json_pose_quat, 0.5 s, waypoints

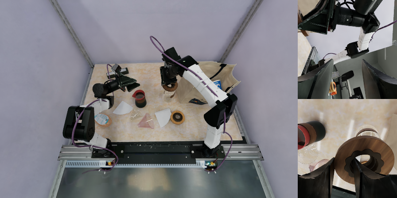R 371 -53 220, 43 26 -86, 21 -96 -19, 32. L 310 113 312, 29 -92 26, -24 19 95, 50. Camera -106 20 854, 50 3 -87, 1 -100 -3
{"right": {"position": [0.371, -0.053, 0.220], "rotation": [0.118, -0.961, -0.082, -0.235], "gripper": 0.032}, "left": {"position": [0.310, 0.113, 0.312], "rotation": [0.770, 0.609, 0.040, 0.187], "gripper": 0.050}}

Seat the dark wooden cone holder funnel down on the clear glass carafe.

{"right": {"position": [0.369, -0.062, 0.199], "rotation": [0.055, -0.963, -0.122, -0.233], "gripper": 0.000}, "left": {"position": [0.318, 0.113, 0.295], "rotation": [0.763, 0.621, 0.071, 0.166]}}
